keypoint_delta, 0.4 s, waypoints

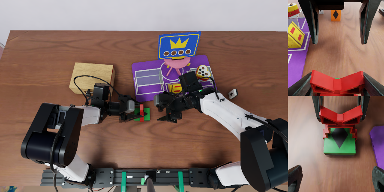R 73 706 198, -69 72 -4, -2 4 100, 78. L -9 710 199, 97 26 2, 2 -1 -100, 50. Camera 793, 1 94 35, 100 -1 0

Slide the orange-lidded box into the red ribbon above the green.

R529468503553540500550534509 L499502498500502544501502460
